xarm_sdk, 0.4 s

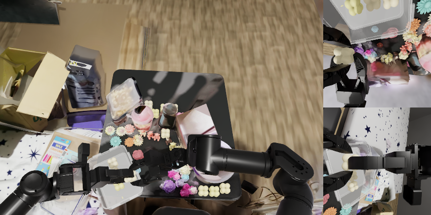R 297 159 152, -22 78 -58, 96 26 0, 44. L 294 174 161, 23 -78 -58, 15 -56 81, 44. Camera 59 42 1137, 49 2 -87, 5 -100 1
right.set_servo_cartesian([296.8, 158.9, 151.8, -179.8, -54.4, 105.2])
right.set_gripper_position(401)
left.set_servo_cartesian([294.5, 174.0, 161.1, 125.4, -0.6, 15.7])
left.set_gripper_position(395)

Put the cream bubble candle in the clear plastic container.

right.set_servo_cartesian([297.5, 153.9, 157.5, -180.0, -54.8, 105.4])
right.set_gripper_position(569)
left.set_servo_cartesian([287.1, 176.0, 152.0, 129.2, 0.1, 16.5])
left.set_gripper_position(249)
